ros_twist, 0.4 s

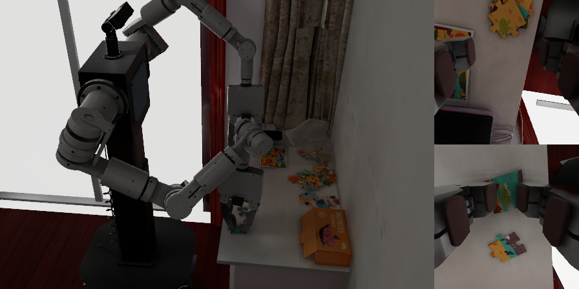R 484 -251 14, -2 1 -100, -96 26 2, 38. L 479 172 83, 3 -22 -97, -99 -13 0, 101. Camera 539 -1560 1284, -9 82 -56, 99 10 0

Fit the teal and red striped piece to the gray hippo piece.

right_twist: {linear: {x: -0.004, y: 0.000, z: -0.012}, angular: {x: 0.00, y: 0.00, z: 0.01}}
right_gripper: {position: 0.035}
left_twist: {linear: {x: 0.000, y: 0.000, z: 0.000}, angular: {x: 0.00, y: 0.00, z: 0.00}}
left_gripper: {position: 0.101}
